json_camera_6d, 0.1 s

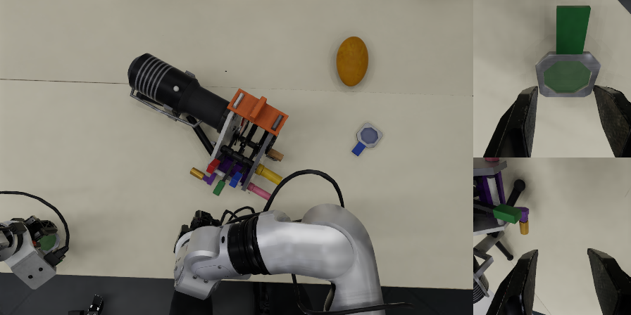R -63 114 697, -7 -19 98, -35 92 15, 38. L -360 146 782, 4 12 99, -80 60 -4, 44. Camera 840, 0 -25 -97
{"right": {"position": [-0.063, 0.114, 0.697], "rotation": [0.933, 0.334, 0.136, -0.353, 0.923, 0.154], "gripper": 0.038}, "left": {"position": [-0.360, 0.146, 0.782], "rotation": [0.595, 0.794, -0.126, -0.802, 0.596, -0.039], "gripper": 0.044}}

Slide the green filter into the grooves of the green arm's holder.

{"right": {"position": [-0.072, 0.127, 0.684], "rotation": [0.931, 0.299, 0.207, -0.314, 0.948, 0.042], "gripper": 0.039}, "left": {"position": [-0.324, 0.139, 0.773], "rotation": [0.626, 0.752, -0.209, -0.761, 0.647, 0.049], "gripper": 0.000}}
